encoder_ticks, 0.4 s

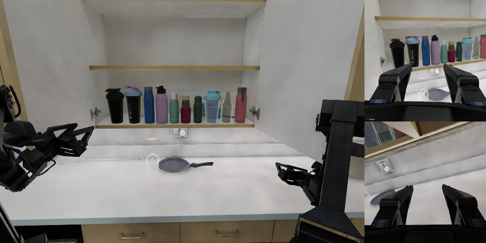R joints -40 38 36 -42 -87 26, 449 -481 227, 99 3 13, 7 -96 -26, 54. L joints 30 -28 69 49 -79 -33, 309 281 458, 87 -36 33, -36 -93 -7, 58. Camera -286 13 627, 96 -7 -25, -7 -100 0
1596,2484,2463,1566,1053,2339,54,2388,1729,2837,2609,1149,1677,58

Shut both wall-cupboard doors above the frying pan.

1474,2485,2442,1442,1047,2409,53,2527,1700,2875,2688,1081,1607,57
